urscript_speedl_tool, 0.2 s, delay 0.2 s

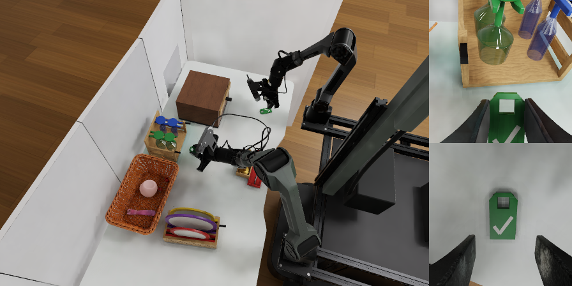R 250 1045 855, 0 100 0, -26 0 97, 47. L -82 1029 590, -76 49 42, 40 -15 90, 29. Camera 1107, 0 85 52, 100 0 0

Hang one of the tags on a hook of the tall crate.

speedl(in_tool([0.000, 0.000, 0.000, 0.00, 0.00, 0.00]), a=5) # right
rq_move(133) # right
speedl(in_tool([0.020, -0.040, 0.019, 0.30, 0.31, 0.08]), a=5) # left
rq_move(255) # left
